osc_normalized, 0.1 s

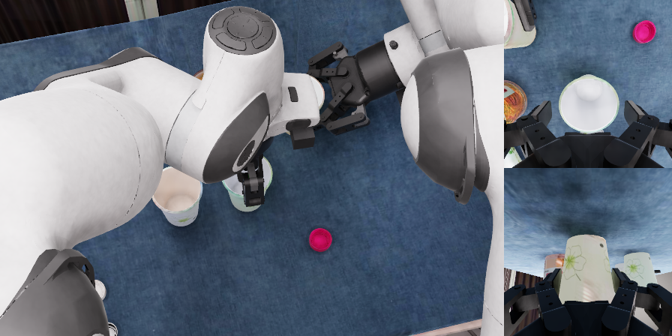R 563 -193 56, 0 87 -50, -100 0 0, 60. L 460 -86 92, -1 0 -100, -100 4 1, 85. Camera 22 -1 1038, 42 -9 -90, -21 -98 0

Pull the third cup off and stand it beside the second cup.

[0.000, 0.000, 0.000, 0.000, 0.000, 0.000, -0.41, 0.000, -0.001, 0.002, 0.000, 0.000, 0.000, -0.99]
